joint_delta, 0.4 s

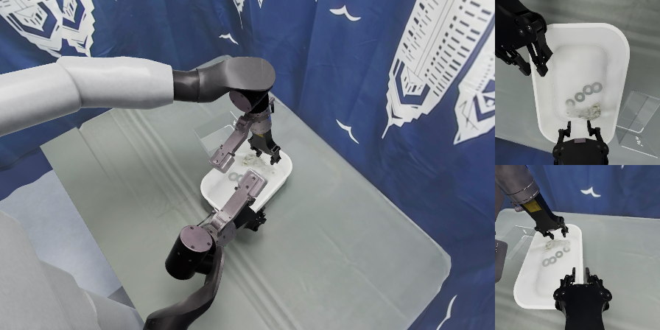R joints -1 6 -35 -107 31 42 -40, 448 -24 66, 77 15 -61, 14 -99 -7, 25. L joints -73 6 86 -33 33 -46 -58, 577 80 45, 11 -10 -99, -20 97 -12, 42. Camera 235 -243 754, 34 40 -85, 76 -65 0

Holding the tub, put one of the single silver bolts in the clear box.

R508517485506524480484475 L513472510560522482540499
